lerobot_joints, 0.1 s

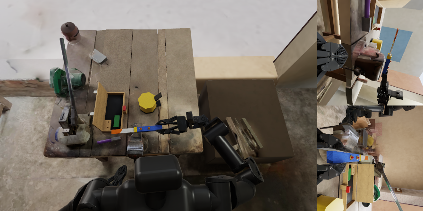R joints -16 -44 28 -111 -34 10 62, 359 -10 190, -7 98 -19, 100 7 0, 28. L joints 42 54 -42 -93 21 -68 16, 164 187 48, 87 -49 -7, -46 -85 25, 0. Camera 17 -13 1265, 41 0 -91, -1 -100 0
{"right_j1.pos": -15.6, "right_j2.pos": -43.8, "right_j3.pos": 27.6, "right_j4.pos": -110.6, "right_j5.pos": -34.3, "right_j6.pos": 9.9, "right_j7.pos": 61.9, "right_grip.pos": 27, "left_j1.pos": 42.4, "left_j2.pos": 54.1, "left_j3.pos": -42.1, "left_j4.pos": -93.2, "left_j5.pos": 21.2, "left_j6.pos": -67.6, "left_j7.pos": 15.8, "left_grip.pos": 0}

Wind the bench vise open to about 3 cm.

{"right_j1.pos": -15.6, "right_j2.pos": -43.8, "right_j3.pos": 27.6, "right_j4.pos": -110.6, "right_j5.pos": -34.3, "right_j6.pos": 9.9, "right_j7.pos": 61.9, "right_grip.pos": 0, "left_j1.pos": 43.1, "left_j2.pos": 53.4, "left_j3.pos": -41.3, "left_j4.pos": -93.4, "left_j5.pos": 19.6, "left_j6.pos": -65.8, "left_j7.pos": 17.3, "left_grip.pos": 0}
